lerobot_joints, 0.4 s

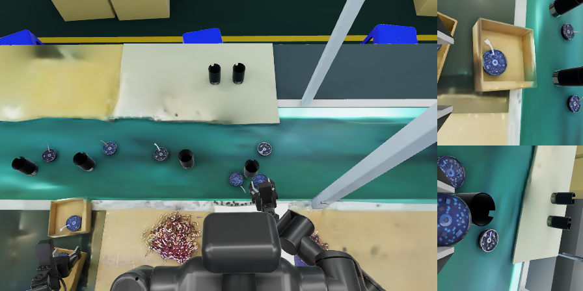R joints 14 -34 35 -125 -33 31 -43, 368 -119 124, 83 8 -55, 16 -98 11, 62. L joints 82 30 51 -113 46 20 -17, 99 610 148, 58 14 -80, 12 -99 -9, 70. Camera 45 30 1313, 38 2 -92, 1 -100 -2
{"right_j1.pos": 14.3, "right_j2.pos": -33.5, "right_j3.pos": 35.2, "right_j4.pos": -125.2, "right_j5.pos": -33.3, "right_j6.pos": 31.1, "right_j7.pos": -42.5, "right_grip.pos": 58, "left_j1.pos": 81.8, "left_j2.pos": 30.3, "left_j3.pos": 50.8, "left_j4.pos": -113.2, "left_j5.pos": 46.1, "left_j6.pos": 19.8, "left_j7.pos": -16.9, "left_grip.pos": 66}

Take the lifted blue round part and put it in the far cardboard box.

{"right_j1.pos": 10.2, "right_j2.pos": -34.0, "right_j3.pos": 41.7, "right_j4.pos": -128.1, "right_j5.pos": -26.4, "right_j6.pos": 36.5, "right_j7.pos": -39.0, "right_grip.pos": 42, "left_j1.pos": 84.1, "left_j2.pos": 30.9, "left_j3.pos": 47.5, "left_j4.pos": -116.2, "left_j5.pos": 35.4, "left_j6.pos": 9.2, "left_j7.pos": -20.0, "left_grip.pos": 81}
